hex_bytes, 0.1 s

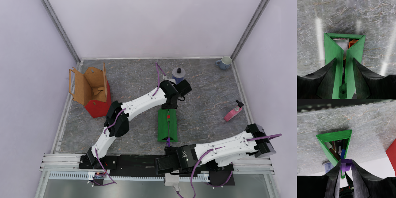R 66 831 193, -21 93 29, -97 -23 3, 17. L 79 850 434, 0 90 43, 100 -1 2, 28. Camera 970, -3 87 50, 100 4 0

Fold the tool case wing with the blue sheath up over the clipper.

7F98007FD7F88037FEDCD7FF7FC802800800800B7F
